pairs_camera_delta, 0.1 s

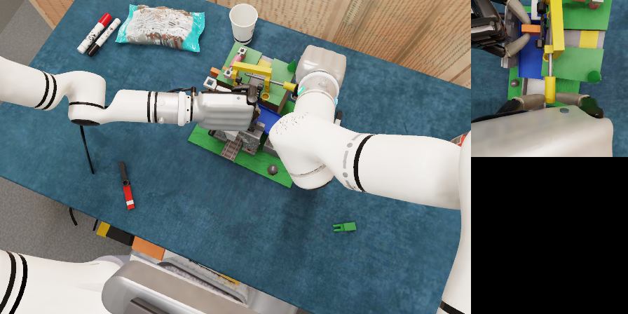R 126 -139 637, -27 28 92, 33 -87 36, 13, tips -4 79 123, -2 117 129, -9 86 77, -27 86 72, -46 90 69. L 20 -130 667, 38 -56 73, 90 41 -16, 10, tips -2 79 131, 0 115 139, 10 86 85, 28 87 81, 46 93 78. Camera 767, 0 -30 -95

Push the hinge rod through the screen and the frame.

R: position x=-4 y=+0 z=-1 rotation rx=-0.6 ry=-1.0 rz=-0.3 grip=-13 thumb thumb_x=+0 thumb_y=-1 thumb_z=+0 index index_x=+0 index_y=-1 index_z=+0 middle middle_x=+0 middle_y=+0 middle_z=+0 | L: position x=+0 y=+0 z=+0 grip=-10 thumb thumb_x=+0 thumb_y=+0 thumb_z=+0 index index_x=+0 index_y=+0 index_z=+0 little little_x=+0 little_y=+0 little_z=+0
